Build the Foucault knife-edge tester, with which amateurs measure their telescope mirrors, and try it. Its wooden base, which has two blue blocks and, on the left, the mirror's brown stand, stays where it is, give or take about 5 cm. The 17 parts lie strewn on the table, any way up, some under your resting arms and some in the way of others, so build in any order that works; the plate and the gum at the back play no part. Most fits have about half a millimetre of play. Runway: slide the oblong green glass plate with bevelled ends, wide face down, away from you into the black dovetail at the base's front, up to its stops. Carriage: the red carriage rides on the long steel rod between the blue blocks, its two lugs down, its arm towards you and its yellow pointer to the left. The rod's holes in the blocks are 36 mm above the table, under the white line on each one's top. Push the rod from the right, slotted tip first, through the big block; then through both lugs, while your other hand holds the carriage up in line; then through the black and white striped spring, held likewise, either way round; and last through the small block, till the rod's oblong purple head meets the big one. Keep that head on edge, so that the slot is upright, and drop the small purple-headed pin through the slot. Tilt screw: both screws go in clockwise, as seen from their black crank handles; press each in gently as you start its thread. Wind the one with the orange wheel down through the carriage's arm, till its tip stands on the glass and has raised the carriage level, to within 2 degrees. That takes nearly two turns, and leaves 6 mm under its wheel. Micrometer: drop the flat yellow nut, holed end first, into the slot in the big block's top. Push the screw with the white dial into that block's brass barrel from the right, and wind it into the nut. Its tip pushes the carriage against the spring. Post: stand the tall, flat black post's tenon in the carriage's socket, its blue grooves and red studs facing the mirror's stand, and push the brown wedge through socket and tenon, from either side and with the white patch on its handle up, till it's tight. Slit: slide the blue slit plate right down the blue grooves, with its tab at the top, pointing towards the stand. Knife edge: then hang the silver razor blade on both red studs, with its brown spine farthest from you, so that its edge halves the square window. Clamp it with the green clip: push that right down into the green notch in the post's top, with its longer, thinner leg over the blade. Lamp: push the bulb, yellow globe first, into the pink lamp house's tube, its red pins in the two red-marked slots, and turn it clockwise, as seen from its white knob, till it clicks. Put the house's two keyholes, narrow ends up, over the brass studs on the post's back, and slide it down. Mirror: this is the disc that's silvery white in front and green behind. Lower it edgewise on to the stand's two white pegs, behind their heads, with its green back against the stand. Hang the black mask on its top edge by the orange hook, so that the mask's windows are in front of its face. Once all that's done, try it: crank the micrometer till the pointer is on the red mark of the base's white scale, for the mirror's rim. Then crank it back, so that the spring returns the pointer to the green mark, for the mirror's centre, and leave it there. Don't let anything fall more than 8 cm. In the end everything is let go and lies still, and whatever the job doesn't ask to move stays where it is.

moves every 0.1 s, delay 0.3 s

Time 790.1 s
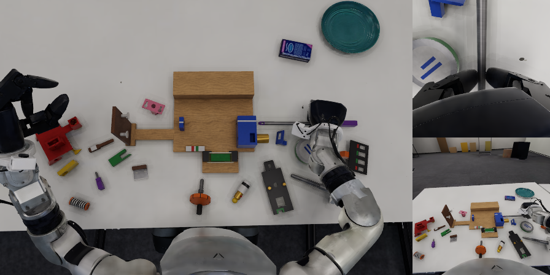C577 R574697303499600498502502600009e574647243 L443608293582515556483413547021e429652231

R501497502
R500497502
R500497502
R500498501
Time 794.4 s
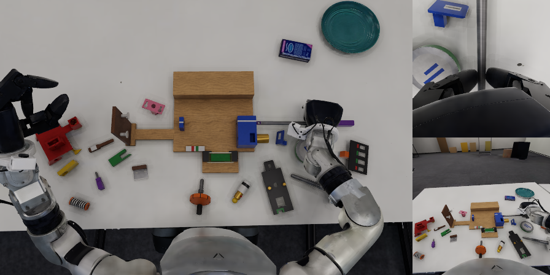C577 R571696303500600500502500600009e574646243 L443608293582515556483413547021e429652231

hold
R500500500
R498499500
R497500500
R494500501
R493500501
R494500500
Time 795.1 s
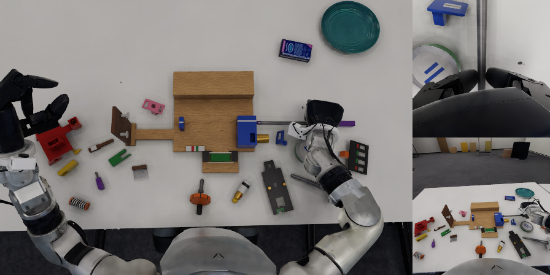C577 R572696303500600500503500600009e574646243 L443608293582515556483413547021e429652231

R493500500
R491500501
R489500501
R489500501
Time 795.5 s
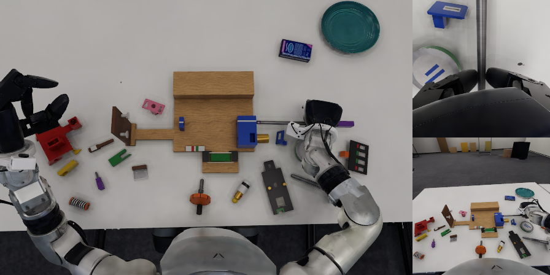C577 R571696303501600500504500600009e574646243 L443608293582515556483413547021e429652231

R491499500
R491500500
R490500500
R491500500
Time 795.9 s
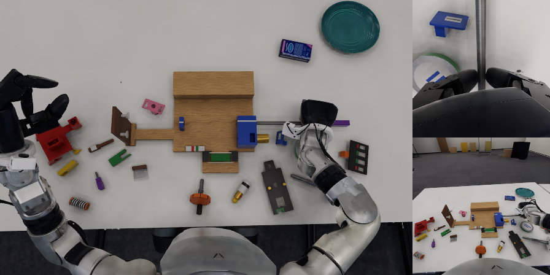C577 R568696303501600500503500600009e573647244 L443608293582515556483413547021e429652231

R491500500
R490500500
R491500500
R491500500
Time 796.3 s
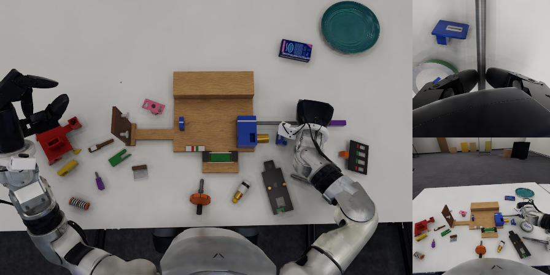C577 R566696303501600500503500600009e572647245 L443608293582515556483413547021e429652231

R490500500
R490500500
R491500499
R490500499
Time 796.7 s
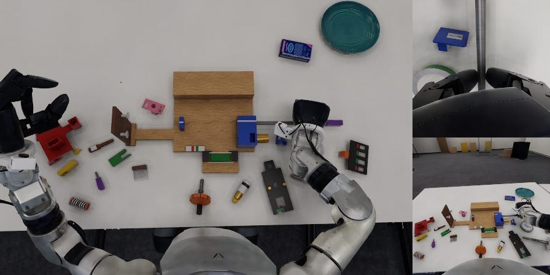C577 R563696303501600500503500600009e571647246 L443608293582515556483413547021e429652231

R490500500
R490500500
R490500499
R491500499
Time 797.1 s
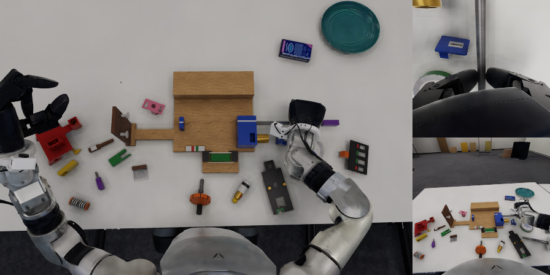C577 R561696303501600500503500600009e570648247 L443608293582515556483413547021e429652231

R490500499
R500500500500500500495
hold
hold
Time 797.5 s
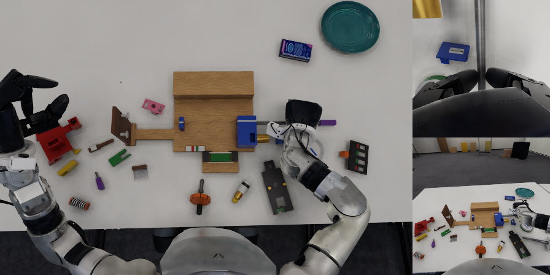C577 R559696303502600500504500600009e569648248 L443608293582515556483413547021e429652231

hold
hold
R499501500
R499502500
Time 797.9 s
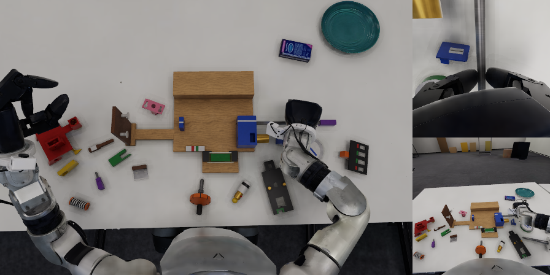C577 R559696303502600500503500600009e569648248 L443608293582515556483413547021e429652231

hold
hold
hold
hold
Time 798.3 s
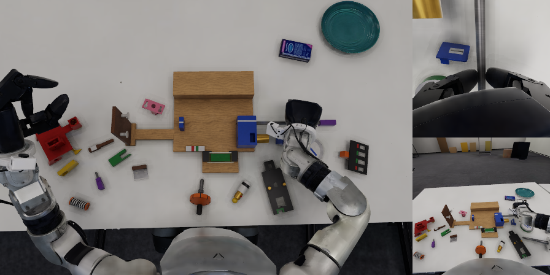C577 R559696303501600500503500600009e569648248 L443608293582515556483413547021e429652231

R497501500
R495501500
R494501499
R494500499
R493500500
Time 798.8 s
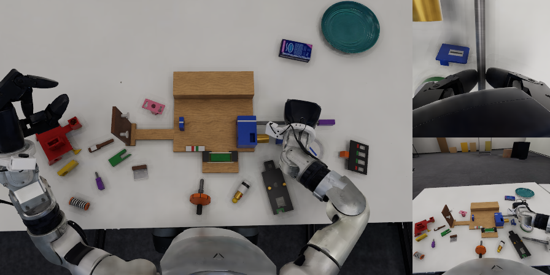C577 R558696303501600500503500600009e569648248 L443608293582515556483413547021e429652231

R493500500
R493499500
R491499500
R490499500
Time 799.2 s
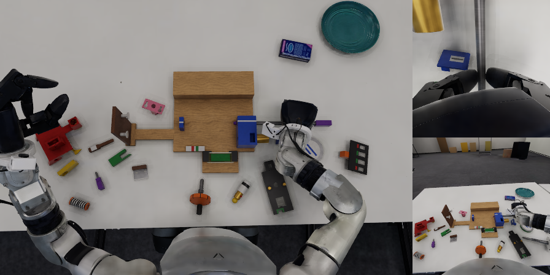C577 R556697303502600500503500600009e567649249 L443608293582515556483413547021e429652231

R489499500
R491499500
R490499500
R490499500
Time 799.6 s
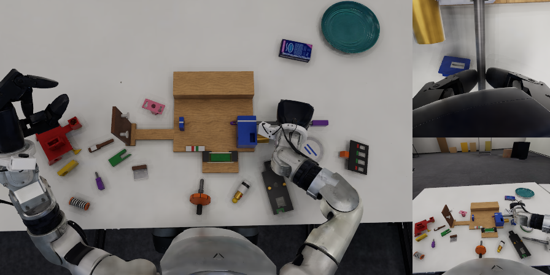C577 R554697303502600500504500600009e566649250 L443608293582515556483413547021e429652231

R490499500
R491499500
R495499500
R497499500
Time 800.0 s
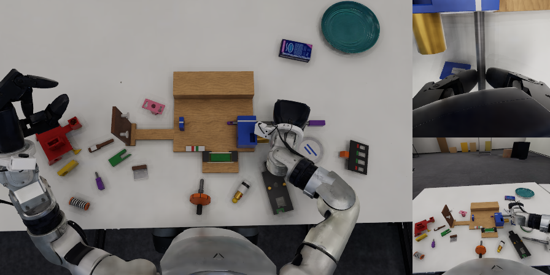C577 R552697303502600500504500600009e565649250 L443608293582515556483413547021e429652231

R497499500
R496499500
R497500500
hold
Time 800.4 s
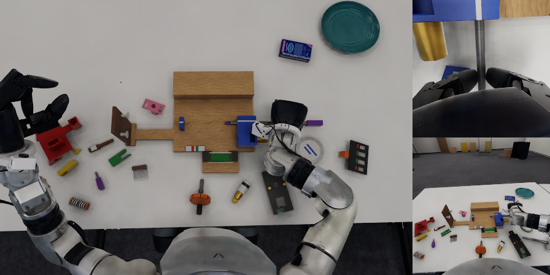C577 R551697303502600500504500600009e564650251 L443608293582515556483413547021e429652231

hold
hold
R500500500500501500519
R500500500500501500519
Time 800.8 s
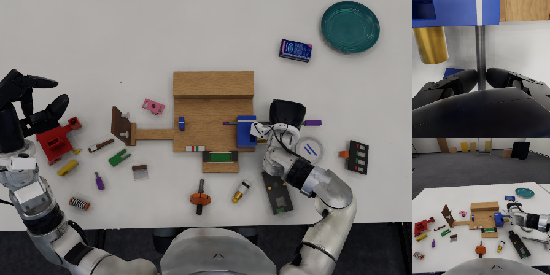C577 R550697303502600500503500600009e564650251 L443608293582515556483413547021e429652231

R501500500500501500512
R501500500500500500509
R500500500500500500507
R500500500500500500506
R501499500500500500505
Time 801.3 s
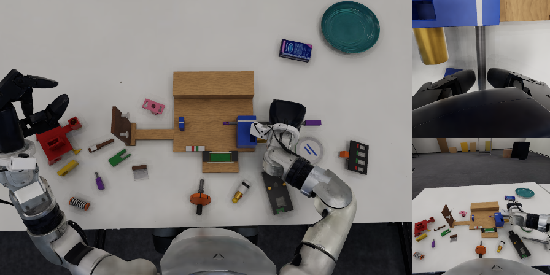C577 R550697303502600500503500600015e564650251 L443608293582515556483413547021e429652231

R501499500500500500505
R500500500500500500505
R500500500500500500505
R500500500500500500505
R499500500500500500505
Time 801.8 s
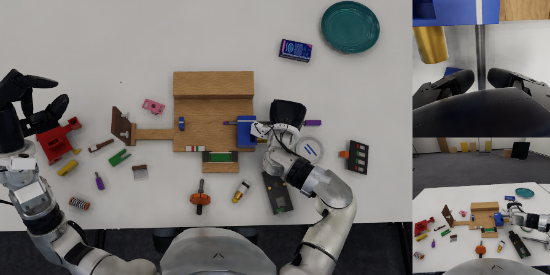C577 R550697303502600500504500600016e564649251 L443608293582515556483413547021e429652231

R500488500500500500505
R500476500500500500505
R515478499497500512505
R530488497493501524500
R544494498494499534500
R546496500497495537500
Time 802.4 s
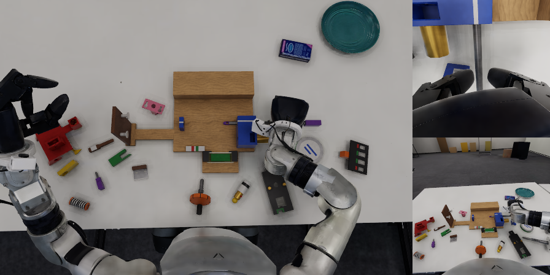C577 R550691304500600501504499600017e566646250 L443608293582515556483413547021e429652231

R545496501502494531510
R541495501506496524510
R529501501506498514508
R519508500505500508507
